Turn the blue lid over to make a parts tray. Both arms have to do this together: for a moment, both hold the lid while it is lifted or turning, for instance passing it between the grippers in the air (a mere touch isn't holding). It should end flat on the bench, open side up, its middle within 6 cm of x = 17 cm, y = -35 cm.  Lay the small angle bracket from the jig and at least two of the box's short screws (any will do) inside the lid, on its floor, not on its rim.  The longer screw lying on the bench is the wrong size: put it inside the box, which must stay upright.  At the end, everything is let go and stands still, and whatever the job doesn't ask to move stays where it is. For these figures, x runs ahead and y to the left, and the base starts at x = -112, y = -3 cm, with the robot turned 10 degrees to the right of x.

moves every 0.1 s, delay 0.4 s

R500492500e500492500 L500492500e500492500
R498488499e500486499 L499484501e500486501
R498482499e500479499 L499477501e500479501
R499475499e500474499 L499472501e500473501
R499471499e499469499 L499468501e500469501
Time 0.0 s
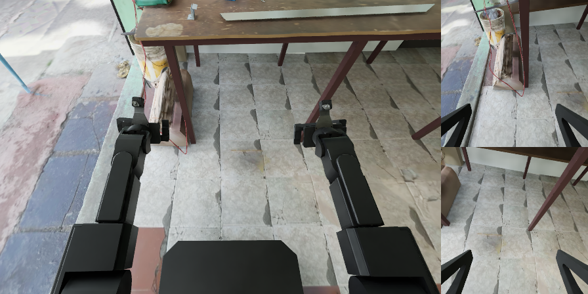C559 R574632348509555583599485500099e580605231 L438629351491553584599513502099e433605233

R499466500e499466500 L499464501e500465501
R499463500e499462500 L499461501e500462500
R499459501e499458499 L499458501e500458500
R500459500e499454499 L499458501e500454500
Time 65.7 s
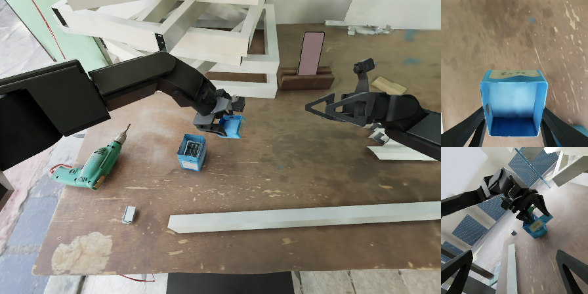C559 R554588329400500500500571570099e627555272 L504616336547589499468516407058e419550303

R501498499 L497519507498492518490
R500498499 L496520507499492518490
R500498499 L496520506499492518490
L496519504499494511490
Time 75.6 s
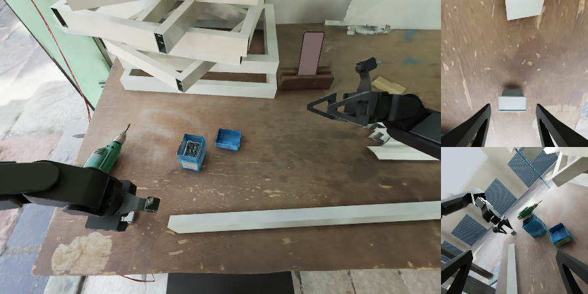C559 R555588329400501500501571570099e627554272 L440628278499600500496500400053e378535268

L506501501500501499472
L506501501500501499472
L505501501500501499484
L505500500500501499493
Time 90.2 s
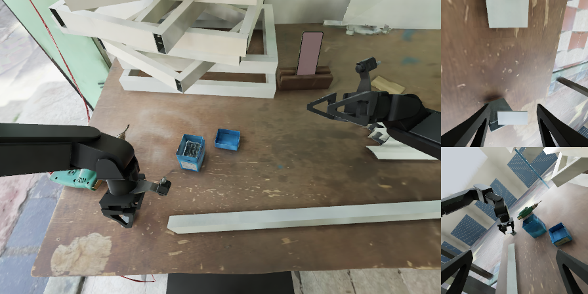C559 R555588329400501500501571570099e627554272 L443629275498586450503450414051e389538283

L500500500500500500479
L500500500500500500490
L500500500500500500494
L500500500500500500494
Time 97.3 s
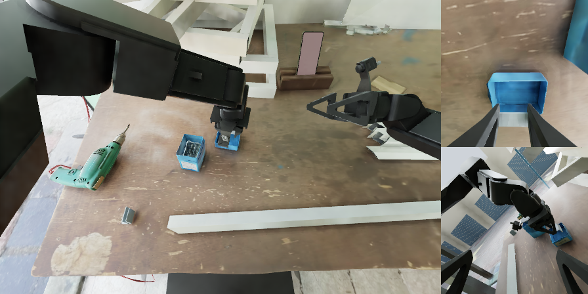C559 R555588329400501500501571570099e627554272 L506628337500600499402500521032e455530316

L499512498
L499510500e498514498
L499509502500500501490e498514498
L502507497
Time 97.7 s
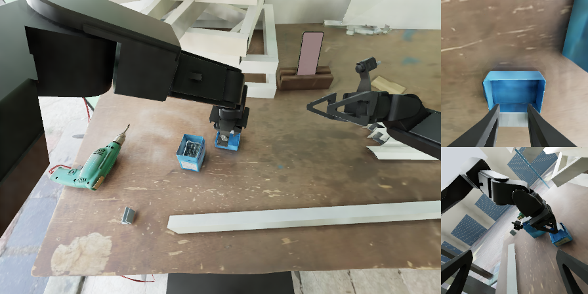C559 R555588329400501500501571570099e627554272 L505630338499600499402499521032e455531316

L500505501499499500504
L500505503
L501507503
L503507499500500500490
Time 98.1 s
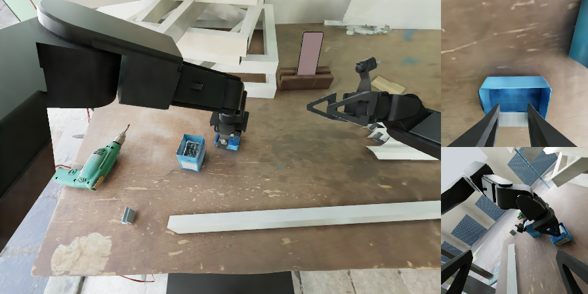C559 R555588329400501500501571570099e627554272 L505634338499600500403499523032e455535315

L504503498e500508498
L505501497499501500504e499506499
L505501495
L502501498
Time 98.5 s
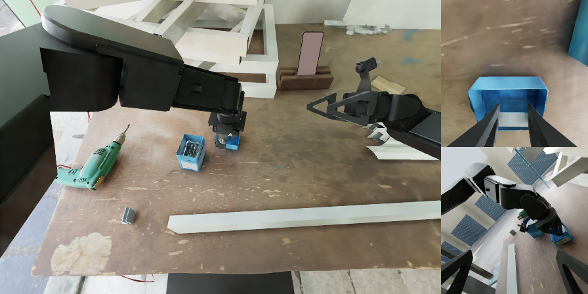C559 R555588329400501500501571570099e627554272 L504636340499600500402499520032e455537315

L502500499500500499490
L502500499
L501500498500500500504
hold
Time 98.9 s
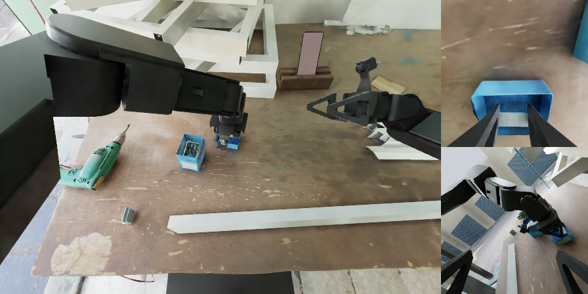C559 R555588329400501500501571570099e627554272 L505636340499600499402499522032e455538315

L501501498
L501501498499500500490
L501500498
L501501499500500500504
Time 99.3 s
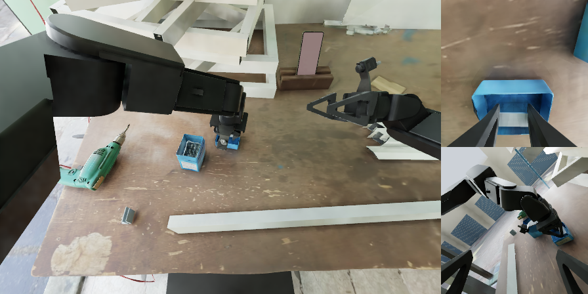C559 R555588329400501500501571570099e627554272 L505636340499600499402499522032e455538315

hold
L502501498500501500514
L501500498500500500510
L501500498499500500506
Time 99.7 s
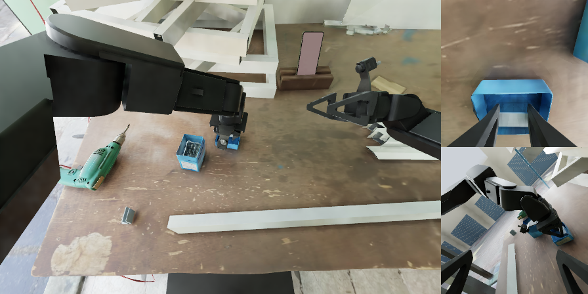C559 R555588329400501500501571570099e627554272 L505636340499600499402499522032e455538315

L502501497
L501500498
L501500498
L502501498
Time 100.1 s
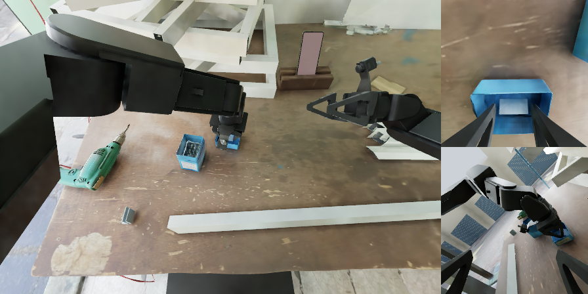C559 R555588329400501500501571570099e627554272 L504636340499600500402499522042e455538315

L502501498
L502492498
L502483498
L501467499500500499468
L501453499501501498468
L484446496502496498482
L467449487501491499500
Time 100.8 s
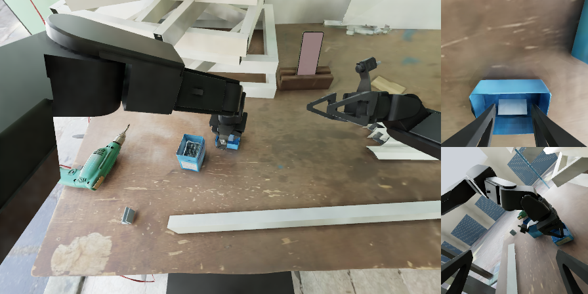C559 R555588329400501500501571570099e627554272 L504636339498600499402498521042e454536315

L461459478500491498500
L464463474500492498500
L469475476500495498500
L476485482501497497500
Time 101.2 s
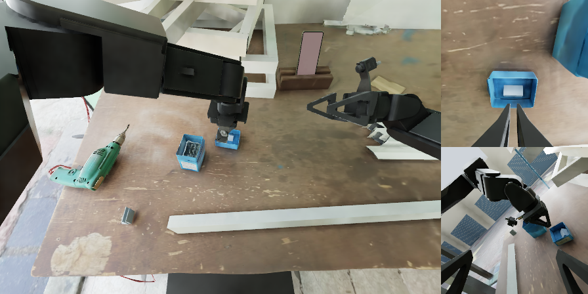C559 R555588329400501500501571570099e627554272 L499619336498600498401498514008e445529315

L479491486500496498500
L483494487499497499500
L486498487499498499500
L490500488
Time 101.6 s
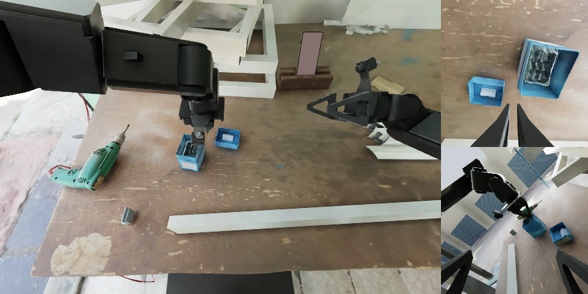C559 R554588329400501500501571570099e627554272 L486610328499600499400499503008e428525312

L491503490498499499500
L493505492
L495507493499498500500e497499499
L495507493e497499499
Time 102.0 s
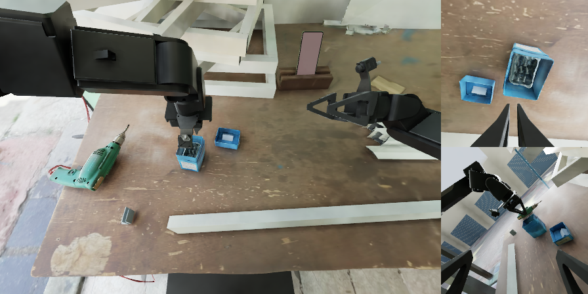C559 R555588329400501500501571570099e627554272 L481608325500600500400500500008e421525309

L492505498
L494504498
L493504498
L493503497
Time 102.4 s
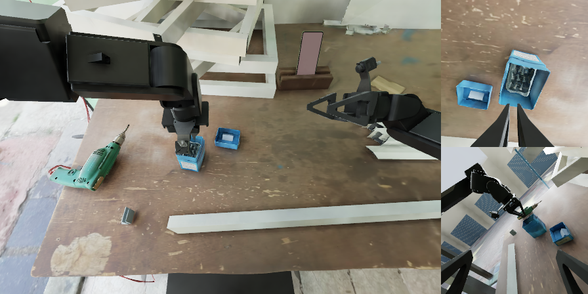C559 R555588329400501500501571570099e627554272 L480610323501600499400501498008e420526308

L495502498
L495501498
L495501498
L495502498
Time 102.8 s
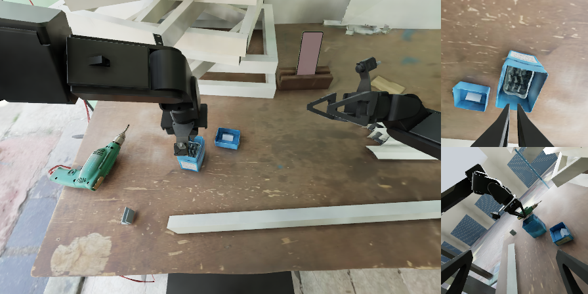C559 R555588329400501500501571570099e627554272 L479611323500600500400500498008e419527308

L495502498
L495501498
L495501498
L495501498
L495502498
L495502498
L497501498
L498501498
L498501498
L498501498
L498501498
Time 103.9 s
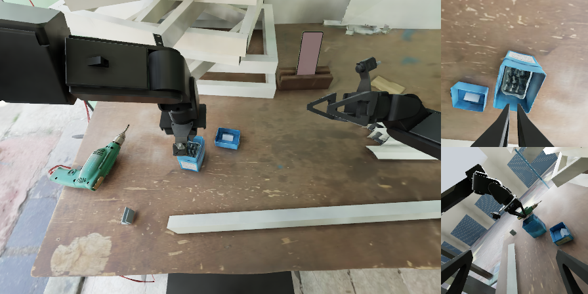C559 R555588329400501500501571570099e627554272 L478612323500600499400500497008e419527308

L498501498
L498500498
hold
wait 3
L500508500499500495500
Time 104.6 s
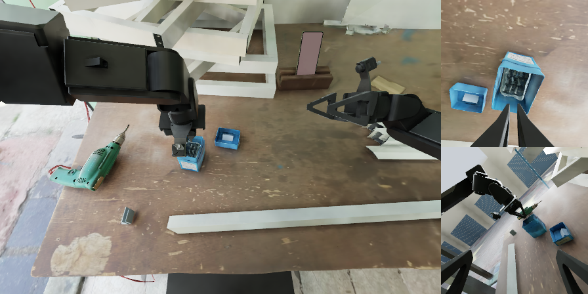C559 R555588329400501500501571570099e627554272 L478612323500600499400500497008e418527308

L500516499498499491500
L494520498497498495500
L496516501
L500511505
L501507504
L502507502
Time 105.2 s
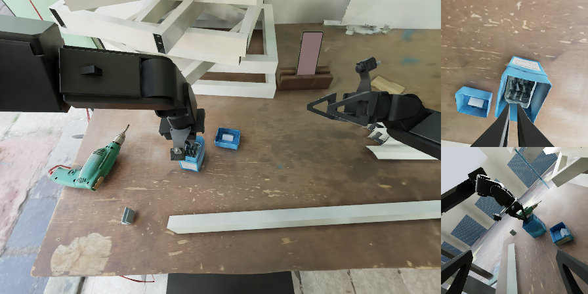C559 R554588329400501500501571570099e627554272 L478617321509600497400509498008e415530306

L503506503
L503508503
L503509502
L503509502
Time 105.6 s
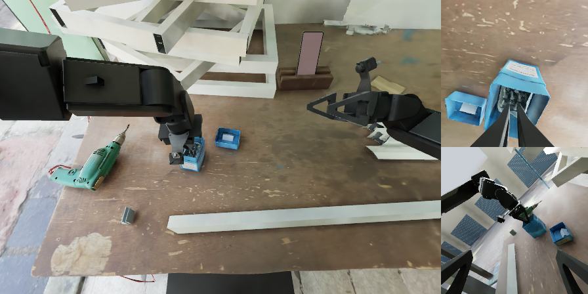C559 R555588329400501500501571570099e627554272 L477620321509600496400509498008e415532305

L504506502
L504503502
L505500503
L505500503
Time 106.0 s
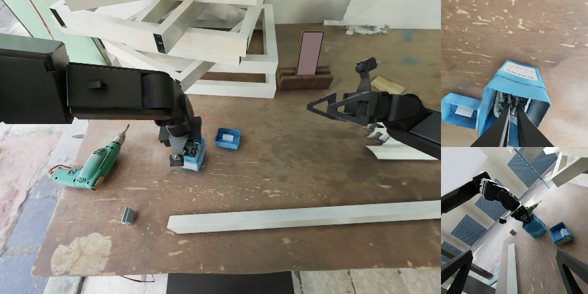C559 R555588329400501500501571570099e627554272 L476623321509600497400508497008e415534305

L505500503
L505500503
L505500503
L505500502
L504499501
hold
